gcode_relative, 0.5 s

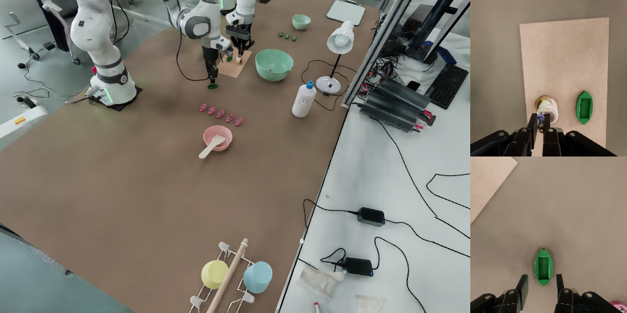R 330 -238 49, 7 -10 -99, 75 -65 12, 37. L 368 17 70, -2 1 -100, -100 -7 2, 11. Camera 861 -1142 883, -21 53 -82, 89 45 6

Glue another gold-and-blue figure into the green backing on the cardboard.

T1 G91 G1 X0.0 Y0.0 Z0.0 A0.0 B0.0 C0.0 S37.0
T2 G91 G1 X-0.7 Y0.1 Z-7.7 A0.0 B0.0 C0.0 S0.1
